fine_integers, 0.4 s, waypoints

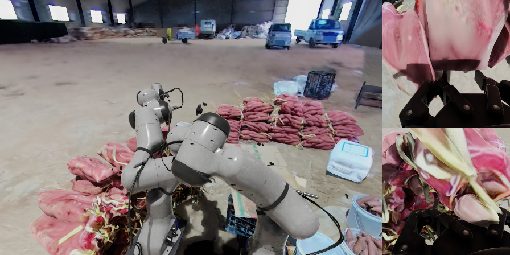R 406 226 145, 56 64 -52, 64 -74 -21, 88. L 678 507 202, -13 -16 -98, -68 73 -3, 62. Camera -520 -73 883, 86 25 -45, 28 -96 0
40605,22617,14518,-22671,-7031,-11323,8841,67826,50716,20207,10749,-27536,1506,6168

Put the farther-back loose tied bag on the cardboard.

40465,22608,14595,-22659,-6930,-11259,8854,67861,51197,18318,10399,-27553,1034,6169
